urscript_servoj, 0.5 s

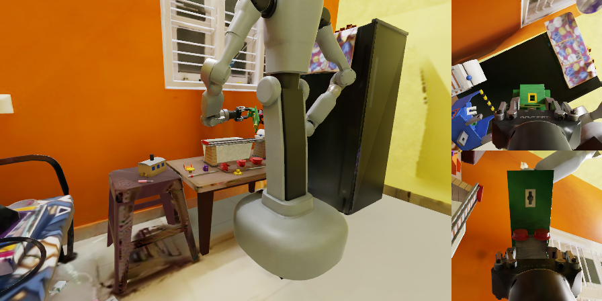R joints -85 60 -22 66 -86 -23 71, 213 -38 331, 67 70 25, -41 6 91, 60. L joints 66 -59 7 -64 -53 25 77, 269 1 353, -3 -100 6, -41 7 91, 48. Camera -814 885 450, 81 -53 -25, -54 -84 1
servoj([-1.4810, 1.0395, -0.3842, 1.1590, -1.4986, -0.4008, 1.2459]) # right
rq_move(105) # right
servoj([1.1524, -1.0260, 0.1172, -1.1196, -0.9324, 0.4324, 1.3449]) # left
rq_move(135) # left

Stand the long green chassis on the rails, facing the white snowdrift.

servoj([-1.4988, 1.0600, -0.3359, 1.1615, -1.5411, -0.3748, 1.2377]) # right
rq_move(207) # right
servoj([1.1519, -1.0260, 0.1172, -1.1193, -0.9327, 0.4323, 1.3462]) # left
rq_move(247) # left
